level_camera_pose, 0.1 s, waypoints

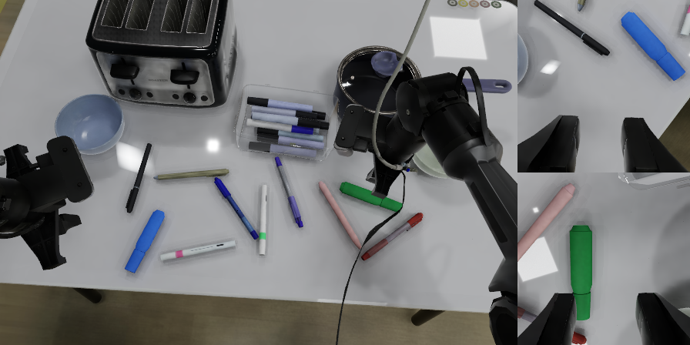R 204 580 286, 1 99 11, 35 -11 93, 37. L -274 508 181, 4 95 31, 38 27 -89, 26. Camera 692, 0 91 42, 100 0 0
R551645322501599511535489593037 L432627295504595531538527411026

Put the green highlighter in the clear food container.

R553653317500600501539499592038
